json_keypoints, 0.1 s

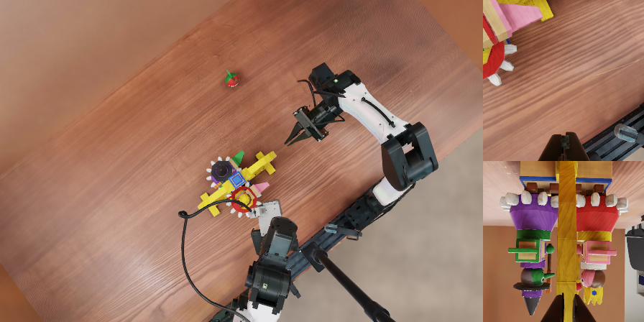R 295 -136 162, -2 88 -47, -100 -1 1, 5. L 152 30 232, 26 -40 -88, -46 -85 26, 0. Camera 253 65 1273, 7 -6 -100, -61 -79 0
{"right": {"points": [297.2, -241.9, 218.2, 307.6, -136.0, 161.4, 282.4, -136.3, 161.7]}, "left": {"points": [120.5, 78.7, 337.0, 147.2, 21.9, 234.3, 156.3, 38.9, 229.1]}}

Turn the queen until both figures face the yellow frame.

{"right": {"points": [294.7, -242.0, 218.1, 305.8, -136.0, 161.4, 280.1, -136.3, 161.7]}, "left": {"points": [132.1, 65.5, 335.6, 170.3, 22.4, 229.9, 182.5, 38.2, 229.7]}}
